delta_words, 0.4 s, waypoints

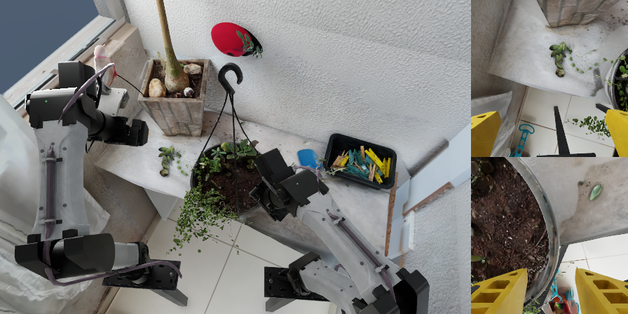R 88 710 313, -16 94 31, 70 33 -64, 41. L -284 557 426, 4 89 45, 100 0 -9, 94. Camera 861, 1 84 54, 100 -1 0

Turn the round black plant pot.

R left 1 down 3 away 1 cw 2 close 1
